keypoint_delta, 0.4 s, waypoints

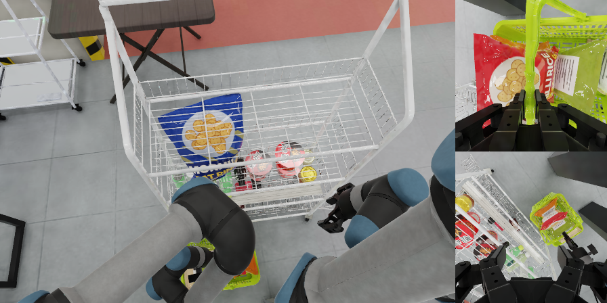R 285 821 193, -26 97 4, -48 -9 -88, 67. L -42 1254 111, 42 91 8, -89 42 -19, 11. Camera 1651, 0 91 42, 100 -1 0

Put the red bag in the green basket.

R500500500502500504498500496 L496525499510495501491504497
